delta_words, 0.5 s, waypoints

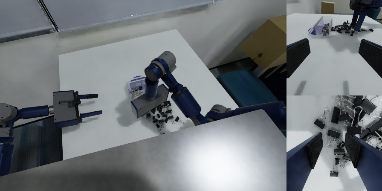R 27 618 274, 0 100 1, 84 -1 54, 38. L -219 570 302, 87 35 34, 36 0 -93, 86. Base. Head -14 58. Camera 655, 0 85 52, 100 0 0

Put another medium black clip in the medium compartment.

R right 3 down 2 near 5 ccw 1 open 1 L right 0 tipaway 0 B500500500 E500499
